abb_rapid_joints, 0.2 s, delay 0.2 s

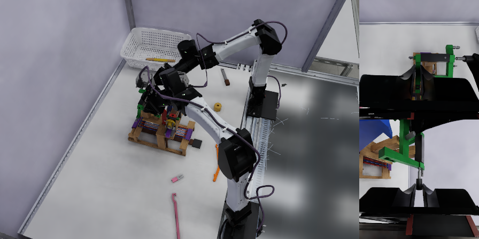R joints 20 91 62 11 -30 -82, 448 -85 244, 61 75 -25, 38 0 92, 16. L joints -40 105 98 -30 -32 -21, 434 51 243, 86 -2 -51, -2 -100 0, 12. Camera 126 621 1074, 16 -55 -82, -96 -28 -1
T_ROB_R: MoveAbsJ [19.6,91.3,62.2,11.4,-30.0,-81.8], vmax, fine, tool0;
T_ROB_R: g_MoveTo 16.0;
T_ROB_L: MoveAbsJ [-39.7,104.6,97.5,-29.9,-32.2,-21.1], vmax, fine, tool0;
T_ROB_L: g_MoveTo 11.9;

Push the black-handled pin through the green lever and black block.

T_ROB_R: MoveAbsJ [20.7,92.0,62.8,12.0,-29.1,-80.9], vmax, fine, tool0;
T_ROB_R: g_MoveTo 0.0;
T_ROB_L: g_MoveTo 0.0;
